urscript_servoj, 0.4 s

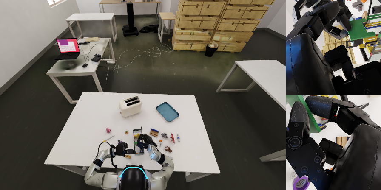R joints -30 -34 35 -41 15 79 -2, 271 -4 127, -10 70 -71, 99 16 2, 4, tips 7 82 126, 5 93 123, -40 44 61. L joints -1 54 -17 -17 23 -54 5, 178 57 131, -3 -61 -79, -6 79 -60, 88, tips -10 -32 131, -11 -136 134, -41 -42 56. Camera -64 -54 1088, 67 3 -74, 4 -100 0
servoj([-0.5152, -0.5930, 0.6055, -0.7209, 0.2583, 1.3854, -0.0410]) # right
rq_move(244) # right
set_thumb([0.007, 0.082, 0.126]) # right
set_index([0.005, 0.093, 0.123]) # right
set_middle([-0.040, 0.044, 0.061]) # right
servoj([-0.0102, 0.9476, -0.2911, -0.2949, 0.4066, -0.9460, 0.0841]) # left
rq_move(17) # left
set_thumb([-0.010, -0.032, 0.131]) # left
set_index([-0.011, -0.136, 0.134]) # left
set_middle([-0.041, -0.042, 0.056]) # left

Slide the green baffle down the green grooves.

servoj([-0.5054, -0.5927, 0.6038, -0.7173, 0.2492, 1.3863, -0.0522]) # right
rq_move(255) # right
set_thumb([0.007, 0.081, 0.126]) # right
set_index([0.005, 0.093, 0.124]) # right
servoj([-0.0115, 0.9478, -0.2914, -0.2943, 0.4064, -0.9463, 0.0839]) # left
rq_move(0) # left
